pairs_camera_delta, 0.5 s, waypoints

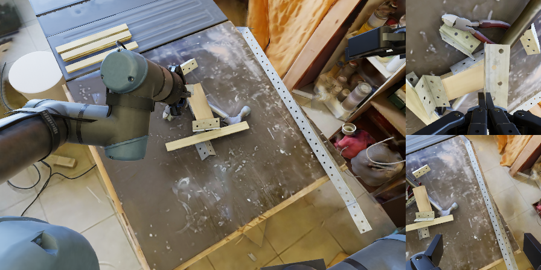R 275 -131 460, -11 -6 99, 99 -7 10, 87. L -46 -111 778, 29 0 96, -3 -100 1, 2. Camera 779, 6 -44 -90

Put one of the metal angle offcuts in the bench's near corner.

R: grip=+1 | L: position x=-5 y=+184 z=-91 rotation rx=-11.9 ry=-14.2 rz=-10.0 grip=-2
